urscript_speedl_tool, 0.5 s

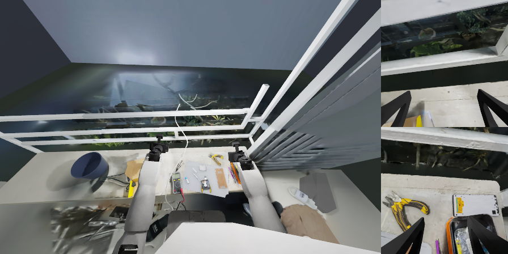R 330 762 361, 5 74 67, 99 -12 5, 57. L -228 736 429, -8 62 78, 99 15 -2, 89. Base. Camera 918, 0 77 63, 100 -1 0

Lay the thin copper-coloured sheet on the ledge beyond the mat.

speedl(in_tool([-0.126, -0.049, -0.039, 0.09, -0.28, 0.05]), a=5) # right
rq_move(163) # right
speedl(in_tool([0.000, 0.000, 0.000, 0.00, 0.00, 0.00]), a=5) # left
rq_move(2) # left
set_base([0.000, 0.000, 0.000])
